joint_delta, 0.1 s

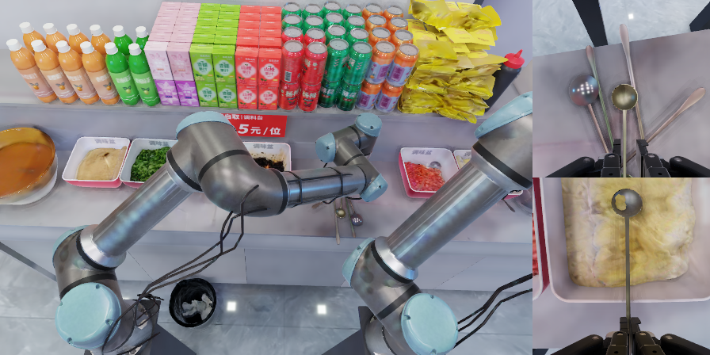R joints 36 -55 93 -122 -97 127, 451 -798 123, -15 0 -99, 0 -100 0, 5. L joints 29 -33 60 -113 -95 -51, 481 -285 70, -10 2 -99, 17 99 0, 19. Camera -132 1 1052, 56 -1 -83, 2 -100 3

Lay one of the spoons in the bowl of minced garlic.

R501501500500500501495 L499504496502500499501
